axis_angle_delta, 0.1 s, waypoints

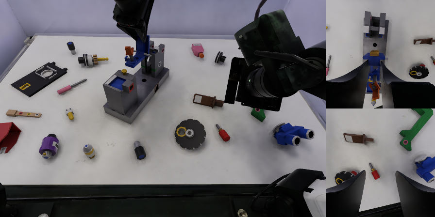R 235 -249 137, 68 -19 -71, -24 -97 2, 62. L 406 16 217, 56 -27 -78, -42 -91 2, 22. Camera -85 -25 483, 64 -4 -76, -3 -100 3

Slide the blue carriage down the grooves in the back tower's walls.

right position: 0.0 0.0 0.0; rotation: 0.53 0.36 -0.77 0.6; gripper: 6.2
left position: 2.4 -0.3 1.2; rotation: -0.40 -0.80 -0.45 6.8; gripper: 0.0
